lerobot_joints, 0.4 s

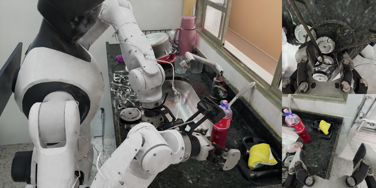R joints -82 -42 120 -131 -25 1 64, 454 -340 421, 91 27 -31, 29 -96 1, 120. L joints 124 106 -149 -89 -59 9 -47, 307 -153 287, 13 -16 -98, -90 -43 -5, 54. Camera 150 -827 906, 13 84 -52, 99 -15 0
{"right_j1.pos": -82.2, "right_j2.pos": -41.6, "right_j3.pos": 120.0, "right_j4.pos": -130.6, "right_j5.pos": -25.1, "right_j6.pos": 1.1, "right_j7.pos": 64.1, "right_grip.pos": 100, "left_j1.pos": 124.2, "left_j2.pos": 105.6, "left_j3.pos": -149.3, "left_j4.pos": -89.0, "left_j5.pos": -58.5, "left_j6.pos": 9.3, "left_j7.pos": -47.1, "left_grip.pos": 45}

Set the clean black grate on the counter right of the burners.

{"right_j1.pos": -82.2, "right_j2.pos": -41.6, "right_j3.pos": 120.0, "right_j4.pos": -130.6, "right_j5.pos": -25.1, "right_j6.pos": 1.1, "right_j7.pos": 64.1, "right_grip.pos": 100, "left_j1.pos": 141.7, "left_j2.pos": 117.7, "left_j3.pos": -155.8, "left_j4.pos": -69.2, "left_j5.pos": -43.0, "left_j6.pos": 12.3, "left_j7.pos": -55.6, "left_grip.pos": 12}
